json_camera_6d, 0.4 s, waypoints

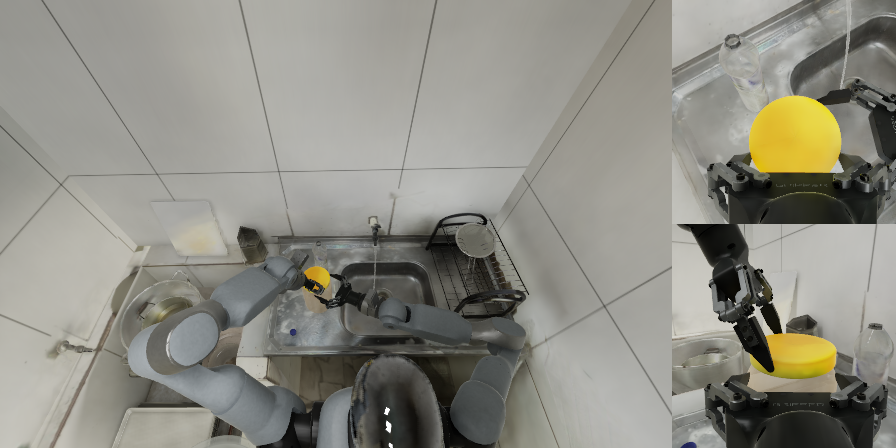R -57 235 1110, -85 -25 46, 49 -68 54, 101. L -87 226 1096, 27 28 92, 82 43 -37, 101. Camera 1184, -2 -63 -77
{"right": {"position": [-0.057, 0.235, 1.110], "rotation": [-0.174, -0.684, -0.708, 0.492, -0.684, 0.539], "gripper": 0.101}, "left": {"position": [-0.087, 0.226, 1.096], "rotation": [0.502, -0.857, 0.116, 0.823, 0.433, -0.368], "gripper": 0.101}}

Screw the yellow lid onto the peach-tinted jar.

{"right": {"position": [-0.057, 0.235, 1.111], "rotation": [-0.176, -0.683, -0.709, 0.481, -0.688, 0.544], "gripper": 0.090}, "left": {"position": [-0.091, 0.224, 1.099], "rotation": [0.687, -0.727, 0.004, 0.630, 0.593, -0.501], "gripper": 0.089}}
